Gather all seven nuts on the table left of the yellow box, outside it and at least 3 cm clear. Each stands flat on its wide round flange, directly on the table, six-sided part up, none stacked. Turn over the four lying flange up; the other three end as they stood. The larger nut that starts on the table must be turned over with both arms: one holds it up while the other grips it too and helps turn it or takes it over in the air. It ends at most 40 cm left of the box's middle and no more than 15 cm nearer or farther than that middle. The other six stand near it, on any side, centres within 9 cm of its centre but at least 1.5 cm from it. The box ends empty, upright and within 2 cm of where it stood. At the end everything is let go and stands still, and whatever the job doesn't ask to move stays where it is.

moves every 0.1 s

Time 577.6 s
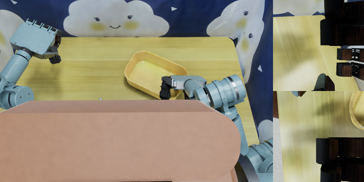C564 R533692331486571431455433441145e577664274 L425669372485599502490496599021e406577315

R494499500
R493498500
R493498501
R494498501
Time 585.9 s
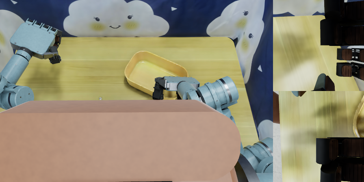C564 R526692330483571432457432440145e573663272 L425669372485599502490496599021e406577315

R492496500
R492496501
R493496501
R494497500
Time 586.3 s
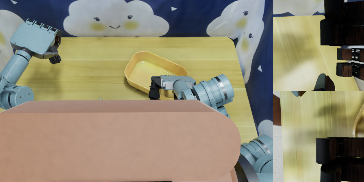C564 R523690330483571432457432440145e571662274 L425669372485599502490496599021e406577315

R494497500
R495497500
R496498500
R496498500
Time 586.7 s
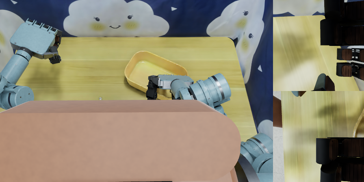C564 R521689330483571432457432440145e569661274 L425669372485599502490496599021e406577315

R496498500
R496498500
R497498500
R498499500
